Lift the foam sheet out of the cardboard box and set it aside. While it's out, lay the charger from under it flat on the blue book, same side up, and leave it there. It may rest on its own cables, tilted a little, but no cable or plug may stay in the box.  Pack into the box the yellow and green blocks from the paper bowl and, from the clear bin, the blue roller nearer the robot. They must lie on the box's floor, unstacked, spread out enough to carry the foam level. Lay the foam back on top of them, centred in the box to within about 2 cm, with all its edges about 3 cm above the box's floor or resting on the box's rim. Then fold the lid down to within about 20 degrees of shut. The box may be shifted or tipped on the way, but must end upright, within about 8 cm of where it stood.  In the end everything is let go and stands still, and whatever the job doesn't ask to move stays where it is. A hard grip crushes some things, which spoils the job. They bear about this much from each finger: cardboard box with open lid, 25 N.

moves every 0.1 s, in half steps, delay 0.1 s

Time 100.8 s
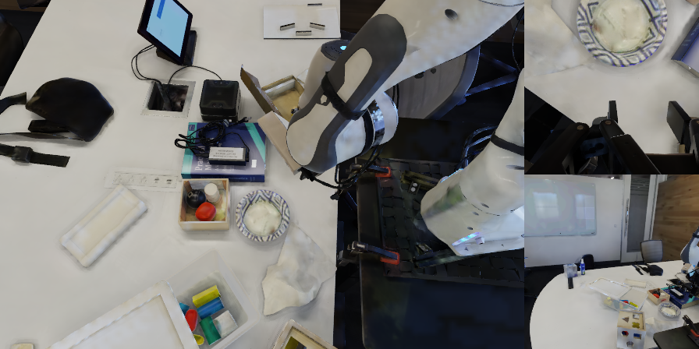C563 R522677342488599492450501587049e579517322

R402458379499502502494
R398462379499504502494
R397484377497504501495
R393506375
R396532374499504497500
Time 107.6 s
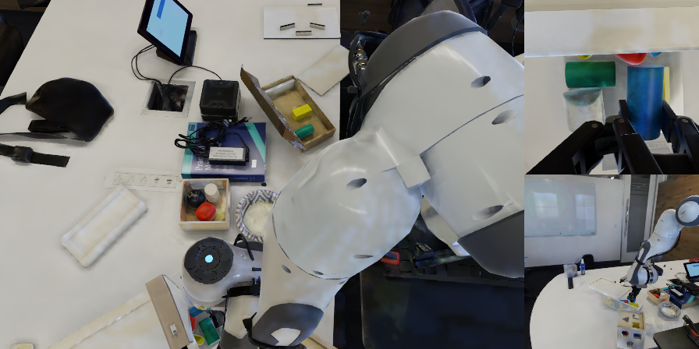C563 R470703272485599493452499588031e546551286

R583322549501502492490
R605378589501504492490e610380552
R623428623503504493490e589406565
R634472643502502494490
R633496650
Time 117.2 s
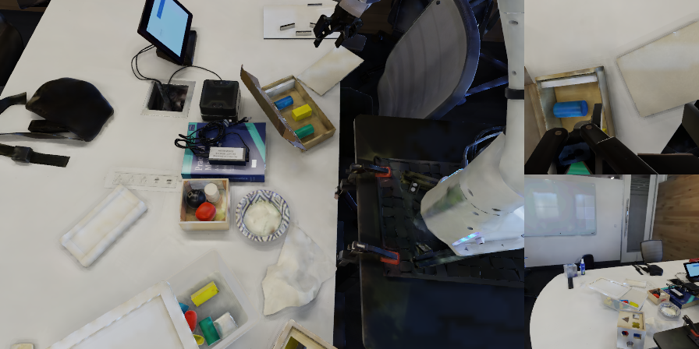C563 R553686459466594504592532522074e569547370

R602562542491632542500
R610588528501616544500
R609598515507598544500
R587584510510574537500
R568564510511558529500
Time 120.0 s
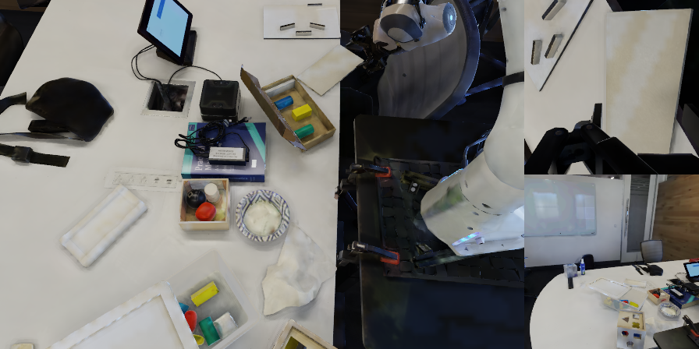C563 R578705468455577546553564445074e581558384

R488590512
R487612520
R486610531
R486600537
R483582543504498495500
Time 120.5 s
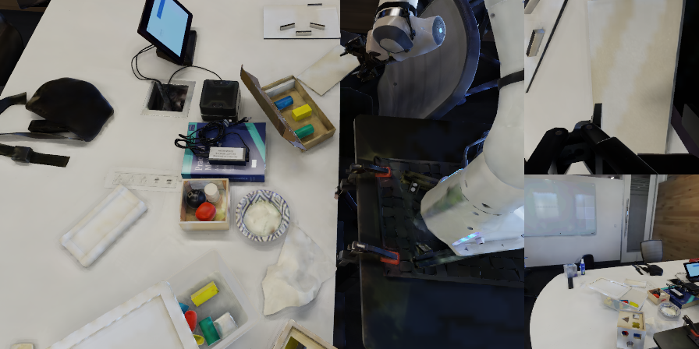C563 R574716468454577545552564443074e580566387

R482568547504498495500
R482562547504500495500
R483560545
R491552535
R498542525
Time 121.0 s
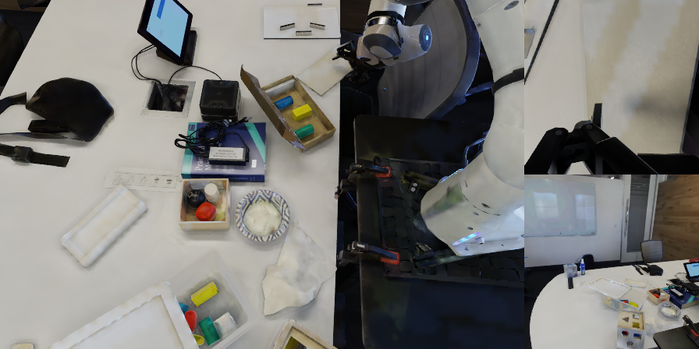C563 R570724473453576545553565446074e579576390

R503534519500502496500
R507528514500504496500
R508524512500504496500
R506524511500502496500
R503522508
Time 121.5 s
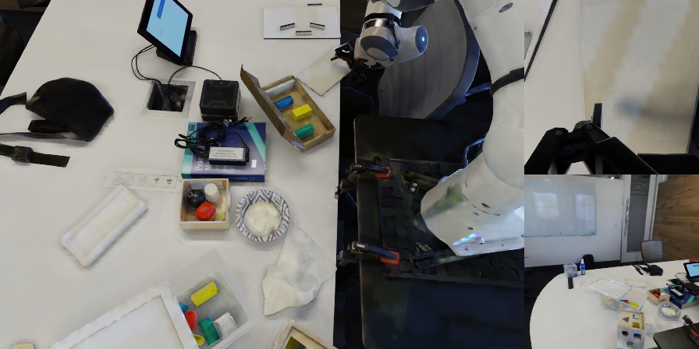C563 R570726475453576546553565445074e579579390

R502518505
R501510503
hold
hold
R500494500
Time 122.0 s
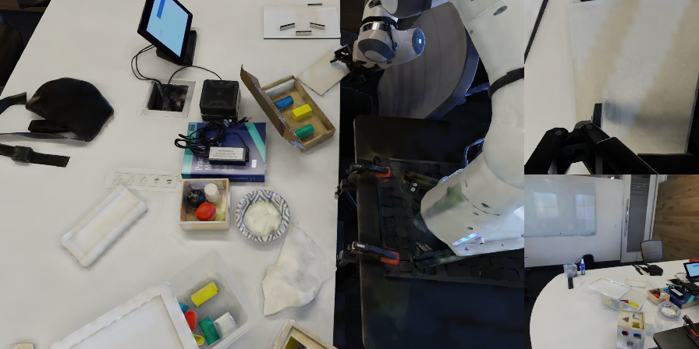C563 R570729476455577546553564445074e579582391

R500494500
R501496498
R501496498
R501496498
R501496498
R501496498
R501496498
R502472494504500502482
R505446493505500504482
R506426492509500508467
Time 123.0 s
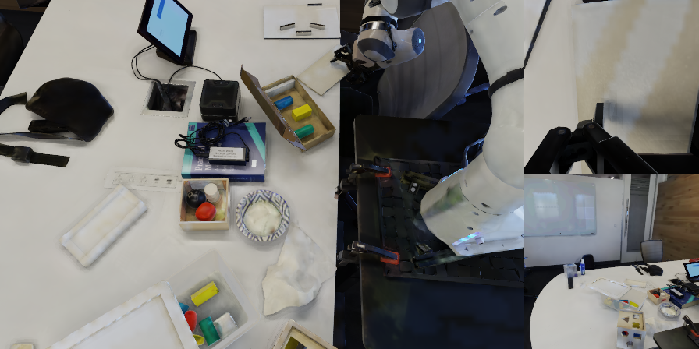C563 R570728476455576546553565445066e579581390

R504410491512498512478
R493410495516496513464
R486416496516496513470
R478422501514494513461
R477432499511494509471
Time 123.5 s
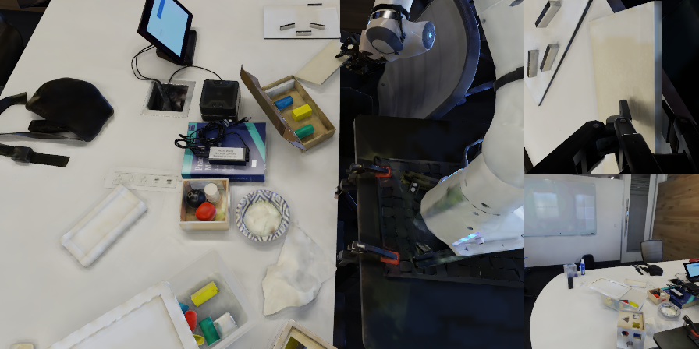C563 R571717478452571551548570447024e581572389

R478416499510494507481
R482398496507494505490
R479382484506488502491
R474372469504478502491
R453386423501448503492
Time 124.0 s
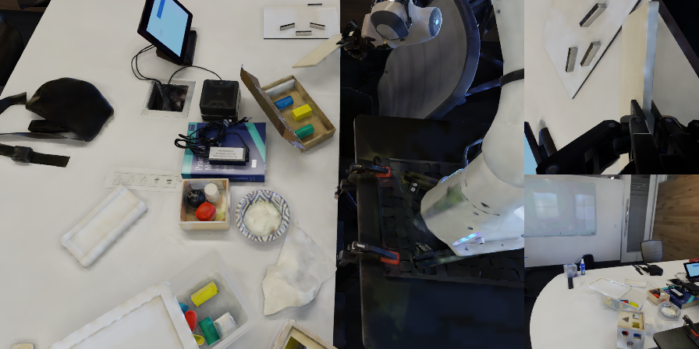C563 R568702481449567554547574452008e583562386

R434406382499420502492
R418432347498400506492
R417452331498390506492
R413478329500388504493
R410498332504388506493
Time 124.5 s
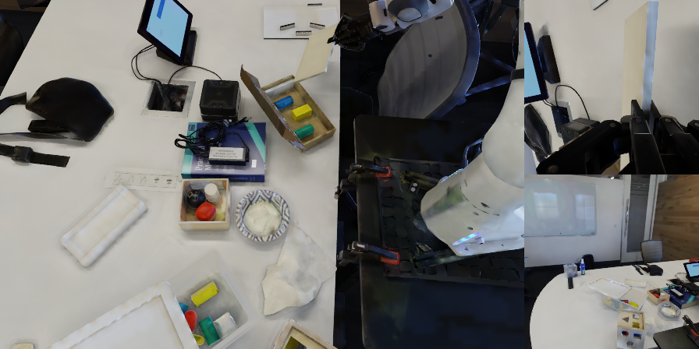C563 R554687462428566521564575481007e585549380

R410514345505396504493
R409524358505402504493
R423528386505418504493
R438532412505430504493
R467528446503454503493
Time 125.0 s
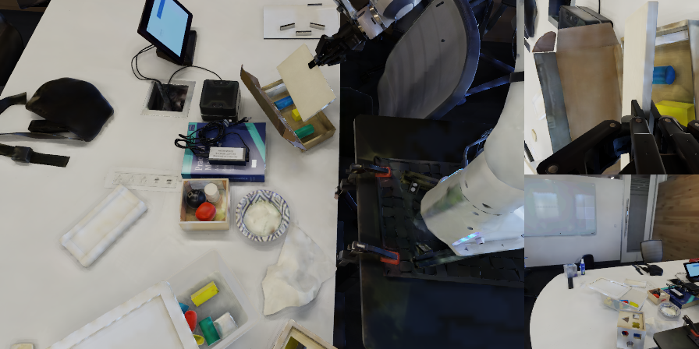C563 R537688436427565479561576521007e582549379

R489522471501472503493
R504516486499484502493
R508510492499488502493
R508508492499488502493
R508508492499490502493
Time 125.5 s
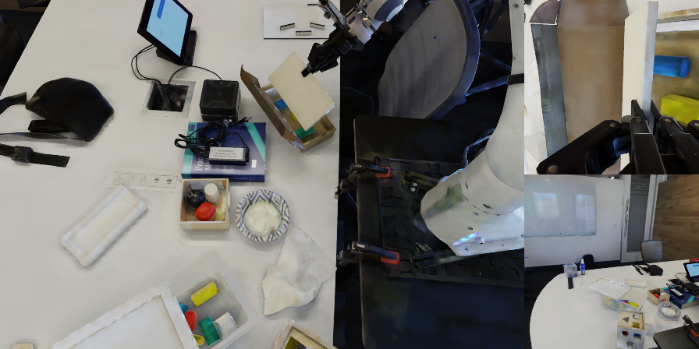C563 R534690432430565471558576529007e579551379

R507508494499492502493
R506508496
R503506499
hold
hold
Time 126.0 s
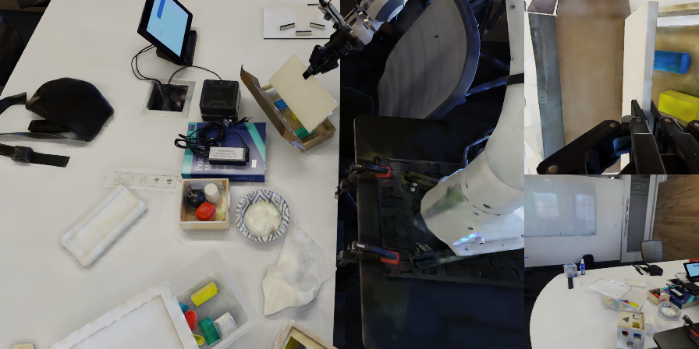C563 R535691431431564467556577531007e579553380

hold
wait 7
R495516502498502504493
R489534504498504506493
R487546505499504508493
R484552506498504510493
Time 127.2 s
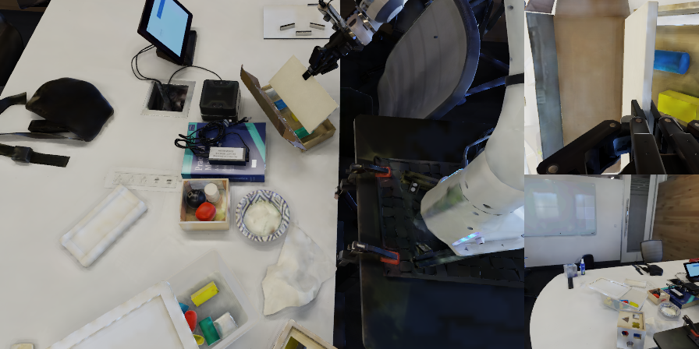C563 R535692431431564467556577531007e579554381

R482548505500504511493
R484542506500506511493
R484536506500506509493
R484532506500506509493
R483522508500504509493
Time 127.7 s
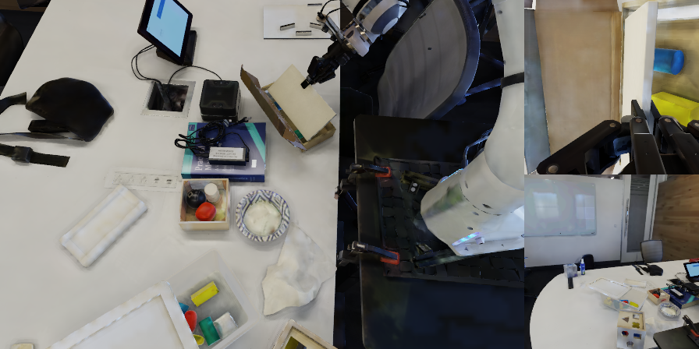C563 R534700429429562466555578530007e578560384

R485514509501504507493
R486508511501504507493
R488504512501506507493
R488504512501506507493
R489504510501506507493
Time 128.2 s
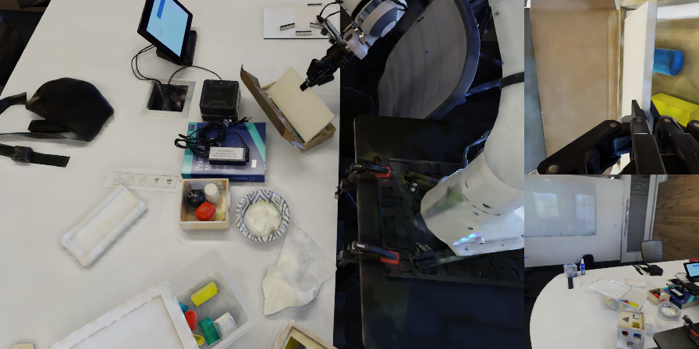C563 R533702429429561466554579530006e578562385

R492504509502504505493
R495504507
R497504503
hold
hold
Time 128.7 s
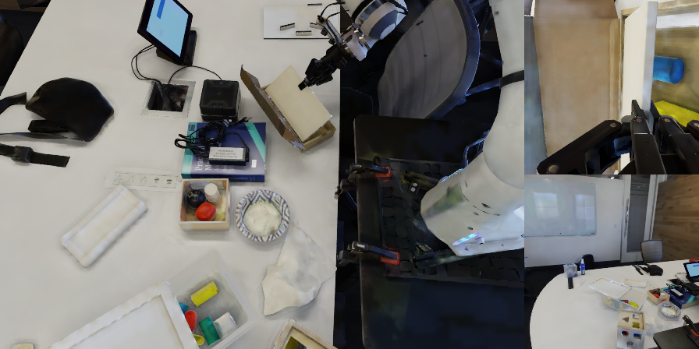C563 R532702430426559468552580529007e579563386

hold
hold
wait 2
R502500501501500498514
R502500501501500498511
R497512501501500498521
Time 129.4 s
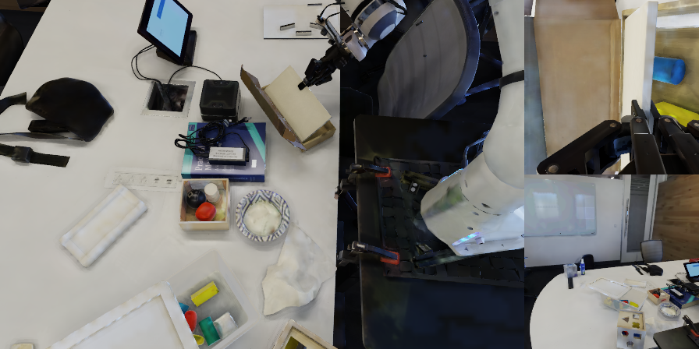C563 R532702430426559468552580529016e579564386

R494524499501500498512
R492534499501500498509
R492542499
R504534506
R518524514
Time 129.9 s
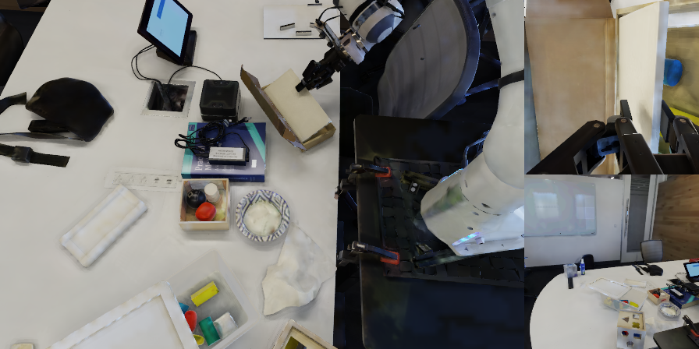C563 R531706430427560468552580529028e579565386

R528512521
R537504525
R542502525
R543500521
R545494517
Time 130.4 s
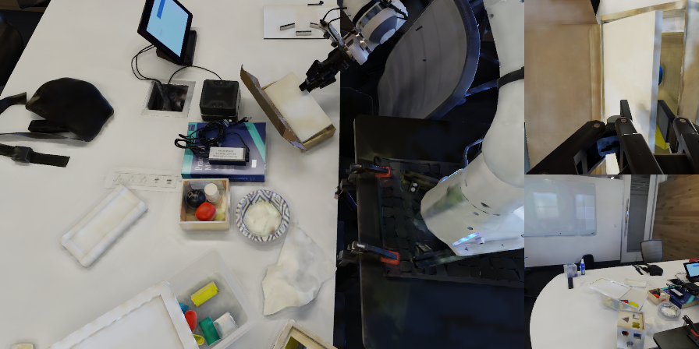C563 R536708434426561470553579529028e580568388

R545490513496494500500
R545472511495494502500
R546456509495494502500
R536462503496494500500
R524468495496494500500
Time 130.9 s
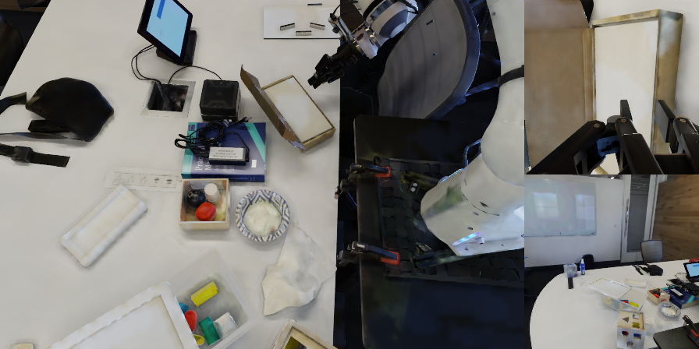C563 R542706438426560471553580529028e583568389

R513474490496494500500
R506480485494494499500
R506484485494496499500
R508484486494496499500
R507486490
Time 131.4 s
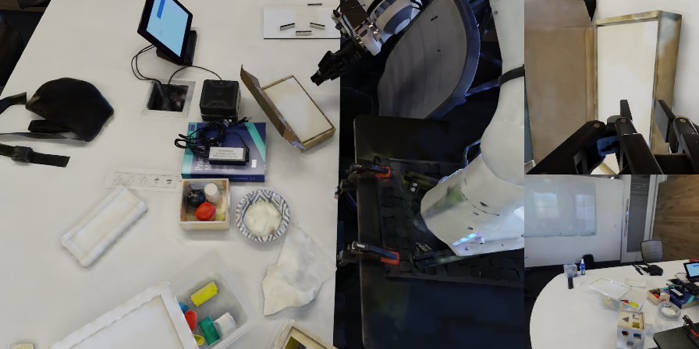C563 R544704438426560469552580530028e584567389

R508488492
R504492495
R502496496
R500500496
R500500496
